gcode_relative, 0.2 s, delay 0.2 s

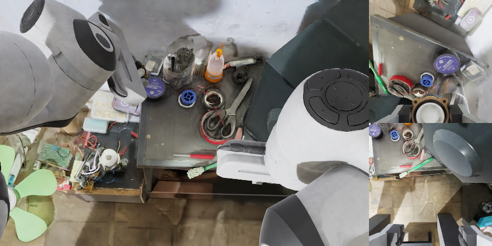R 353 -161 340, -2 -2 -100, -1 -100 2, 56. L 609 114 153, 12 -54 -83, 89 44 -15, 34. Camera 189 -31 959, 36 4 -93, 11 -99 0

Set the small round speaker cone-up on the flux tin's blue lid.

T1 G91 G1 X-0.3 Y0.3 Z0.8 A0.0 B0.0 C0.0 S56.4
T2 G91 G1 X4.5 Y-3.4 Z-10.8 A7.9 B2.2 C1.1 S26.6
